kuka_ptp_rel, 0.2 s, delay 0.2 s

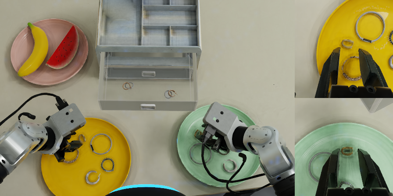R joints -16 -55 23 -6 26 34 46, 290 -120 34, 35 63 -69, 88 -48 0, 27. L joints -41 76 -55 -13 -52 42 -29, 268 170 34, 28 -41 -87, -82 -57 1, 28. Camera -1 -2 874, 41 1 -91, 2 -100 0

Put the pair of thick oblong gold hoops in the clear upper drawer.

R: PTP_REL {A1 0.08, A2 0.04, A3 -0.06, A4 0.11, A5 -0.14, A6 -0.15, A7 0.10}
R: GRIP(28.4)
L: PTP_REL {A1 -0.05, A2 0.07, A3 0.10, A4 -0.21, A5 -0.11, A6 0.17, A7 0.03}
L: GRIP(28.5)
